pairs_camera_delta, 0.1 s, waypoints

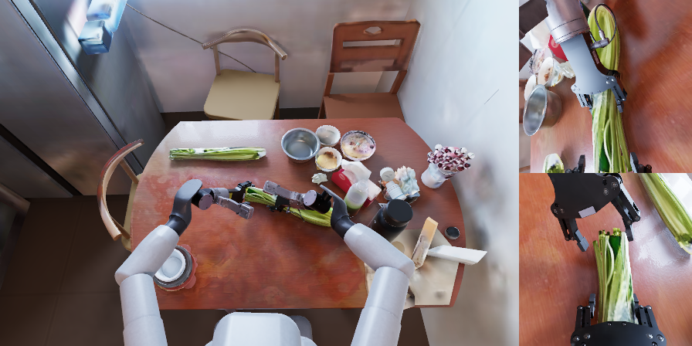R 54 109 1308, -57 3 82, 33 -91 26, 54. L -42 86 1292, 65 2 76, -26 95 19, 70. Camera 1241, -2 -49 -87

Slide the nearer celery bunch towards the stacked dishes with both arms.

R: position x=+0 y=-1 z=+1 rotation rx=+0.1 ry=+0.0 rz=+0.0 grip=-40 | L: position x=+13 y=+1 z=+17 rotation rx=+0.4 ry=-0.3 rz=-0.2 grip=+1
